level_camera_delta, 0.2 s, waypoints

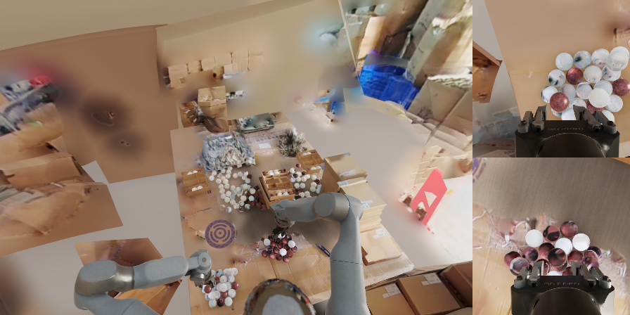R 207 1223 570, 0 100 0, 86 0 51, 47. L -173 1223 326, -1 100 0, 100 1 -1, 46. Camera 1310, -2 71 71, 100 2 0

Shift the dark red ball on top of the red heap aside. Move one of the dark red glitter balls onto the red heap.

R500507501500500500499 L500507501500500500501
